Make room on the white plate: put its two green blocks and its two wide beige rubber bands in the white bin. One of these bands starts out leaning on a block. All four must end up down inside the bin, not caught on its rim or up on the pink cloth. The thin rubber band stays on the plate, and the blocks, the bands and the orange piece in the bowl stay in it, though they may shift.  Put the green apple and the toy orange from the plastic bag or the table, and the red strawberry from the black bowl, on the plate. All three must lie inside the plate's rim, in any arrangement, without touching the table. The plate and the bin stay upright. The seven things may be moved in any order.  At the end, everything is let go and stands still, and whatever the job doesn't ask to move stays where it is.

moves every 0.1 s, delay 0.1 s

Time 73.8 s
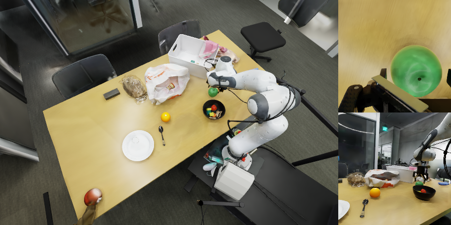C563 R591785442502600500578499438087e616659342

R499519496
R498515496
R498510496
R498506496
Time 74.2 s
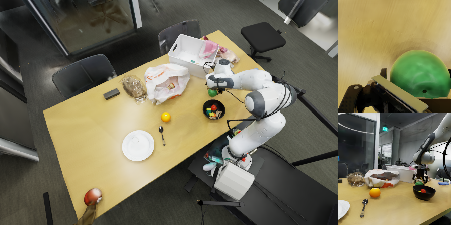C563 R591791442502600500579498438087e614660346

R498503495500500502460
R498501495500500502460
R498501495500500502460
R499501495500500502460
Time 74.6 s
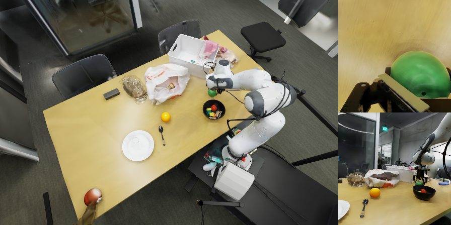C563 R591791443502600500579499438076e614660347

R499502494500500502460
R499501494500500502460
R499501494
R499501494
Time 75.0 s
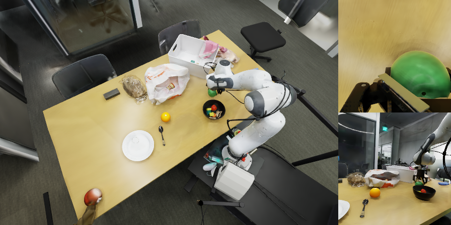C563 R591791443500600501578500438076e614660346

R499501495
R499501495
R499492496
R500484497
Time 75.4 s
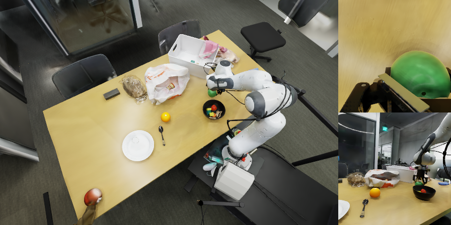C563 R590791442500600501579501438076e614660345

R500474498
R501465500
R502464501
R503467503
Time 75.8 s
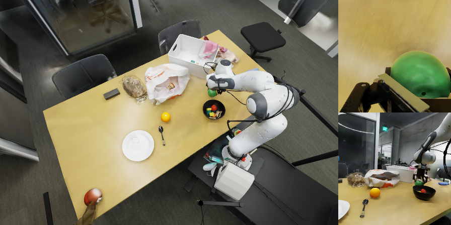C563 R590788440499600501579501439076e615659343

R504475504
R505482505
R505487506
R505489506499500497490
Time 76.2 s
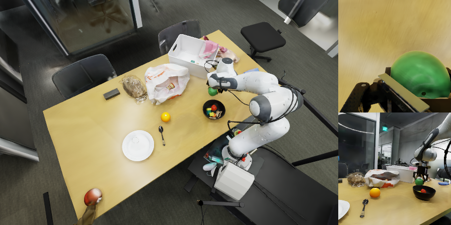C563 R589783440498600501579502439076e617658339

R505489507499500497490
R505490507
R504493506
R502497503
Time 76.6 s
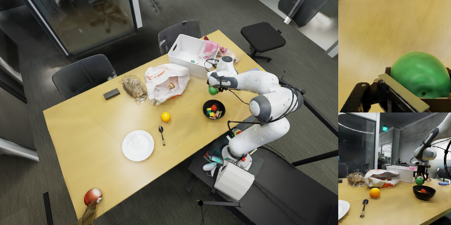C563 R590781441499600500579501439076e617658339

R501500501
hold
hold
hold
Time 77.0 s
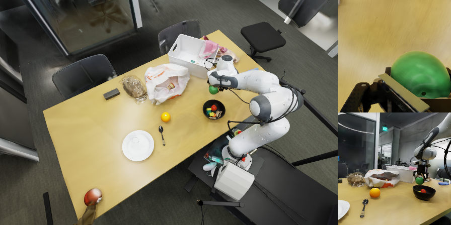C563 R590780441500600500579500439076e617658339

hold
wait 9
R496490498
R492479495
R471479479
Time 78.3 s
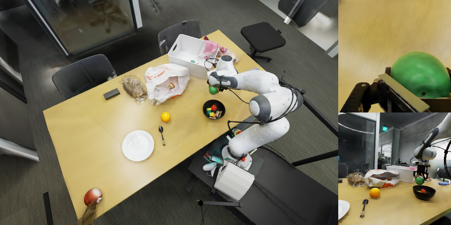C563 R590780441501600500579500439076e617658339

R452481464
R435486450
R428490441
R429493437
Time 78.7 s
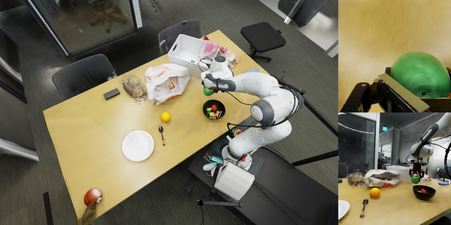C563 R575776433501600500579500439076e617658335

R432494437
R433494438500499501490
R433494440
R432494440
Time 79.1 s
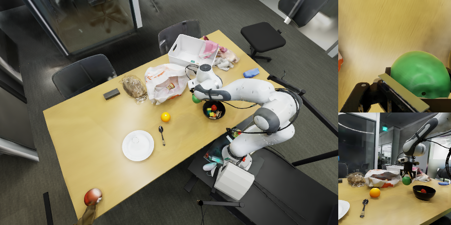C563 R552776416502600501580499440076e616657330

R431494441
R430493442
R428493444
R426495446
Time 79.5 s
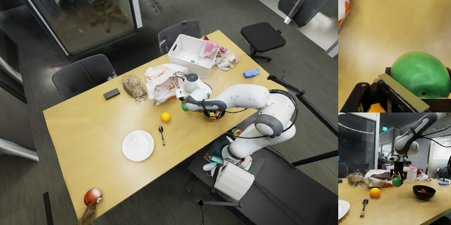C563 R532774398501600502580501440076e613657328

R424497447497500501490
R423498447496500500490
R422499448496500500490
R422499449497500499490
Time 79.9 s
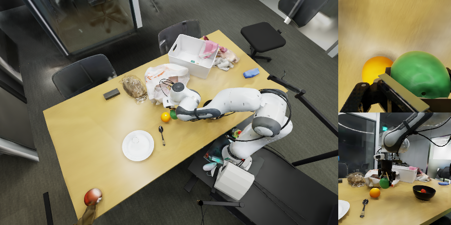C563 R510773381499600502581502441076e607658330

R421499450
R421500450
R420500450
R420500451
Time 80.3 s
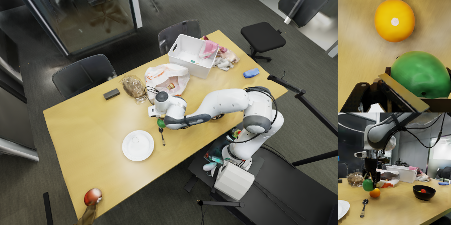C563 R488772364499600501581502441076e595661334

R420500451
R423510454499499499490
R427519457
R445535470
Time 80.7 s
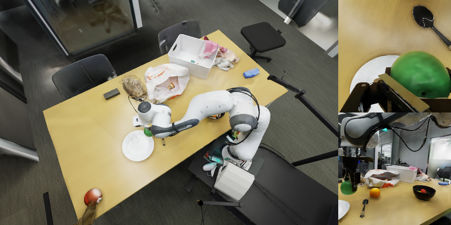C563 R466772348498600501581502442076e581668338

R461546481
R478545493
R486538500
R489526502
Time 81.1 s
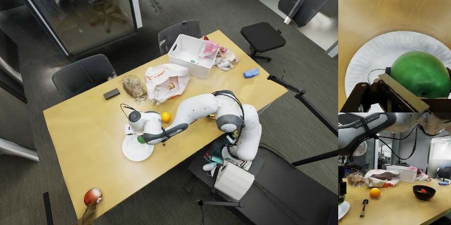C563 R457785341501600499581499442076e569676341

R491518502
R492509501
R493504500
R493501500501500501514
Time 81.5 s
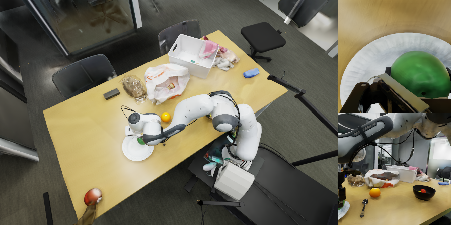C563 R456790342502600499581498441076e566679342

R493501501501500501511
R494501501501500501511
R495502500501500501506
R496502499
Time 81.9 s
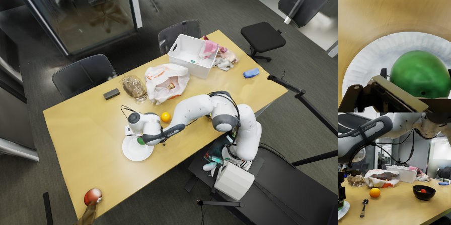C563 R455790342501600499581499441087e565680342

R497501499
R498501500
hold
hold
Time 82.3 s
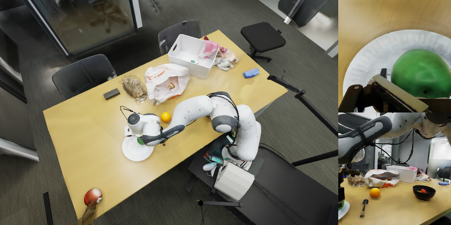C563 R454791342501600500581499442087e565680341

hold
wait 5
R501488499
R501476499
R505457503
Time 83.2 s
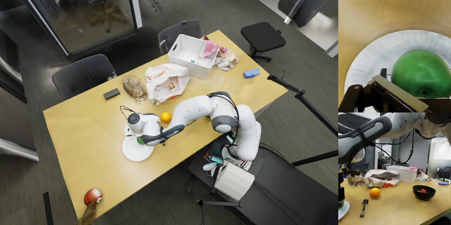C563 R454790342500600500581500441087e565679341

R511441506
R532446524500500498500
R549457540500501498500
R564476553500502497500
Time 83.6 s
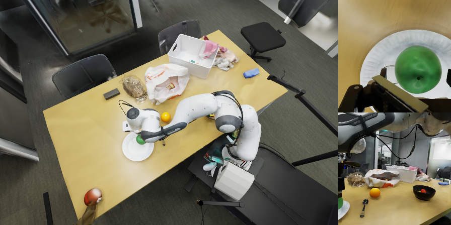C563 R454778346497600500580502440087e570676341

R574489559500502496500
R578496558500502497500
R576497556500502498500
R571497551500502500500
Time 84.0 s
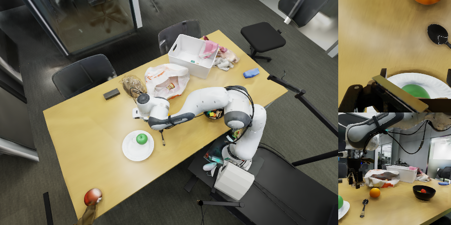C563 R470774365500600500577500436087e580669342

R567496547
R558496538500501500500
R550496530
R537496519
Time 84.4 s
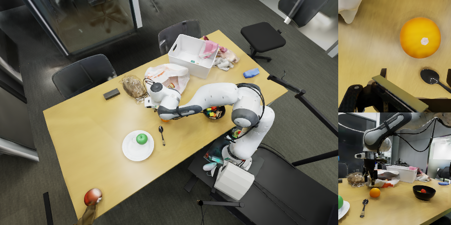C563 R486774382501600499574499433087e589665342

R528497511500499501500
R519497502
R513497498
R510497495
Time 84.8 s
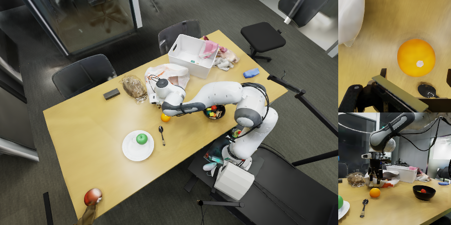C563 R492774387501600500573499432087e593663341

R509497495
R508497496
R508497496
R507497497
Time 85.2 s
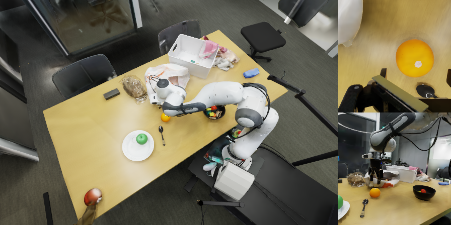C563 R493774387501600499574499432087e594663341

R506498498
R503499499
hold
hold
